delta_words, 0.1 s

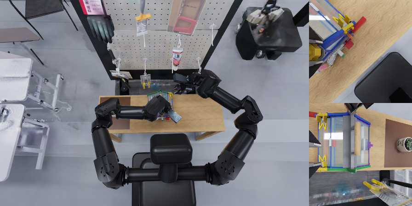R 149 1042 437, -50 87 -3, -5 0 100, 25. L 55 1106 297, 4 100 -2, -68 1 -74, 26. Camera 1354, 0 95 32, 100 0 0

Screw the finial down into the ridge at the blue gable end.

R tipaway 0 open 1 L left 2 down 3 away 2 cw 8 close 6
